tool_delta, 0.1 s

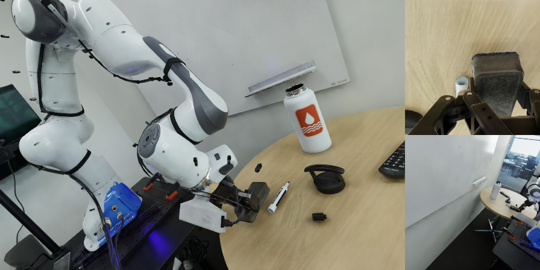R -66 383 461, 26 92 29, -75 0 67, 48. Camera 430, -16 28 95, 88 48 0

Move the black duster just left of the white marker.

R496499500500498500460
